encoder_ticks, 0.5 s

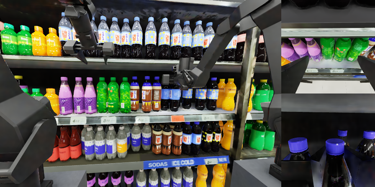R joints 14 102 46 61 26 -2, 488 -204 215, 98 -20 6, -20 -98 0, 26. L joints -1 69 73 -44 -1 0, 352 250 287, 77 1 -64, 1 -100 0, 86. Camera -134 77 194, 99 -8 -11, -8 -100 1
2206,3214,2567,2736,2339,2030,26,2041,2836,2881,1553,2039,2045,86

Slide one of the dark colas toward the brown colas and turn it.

2182,3173,2524,2743,2256,2026,17,2041,2836,2881,1553,2039,2045,86
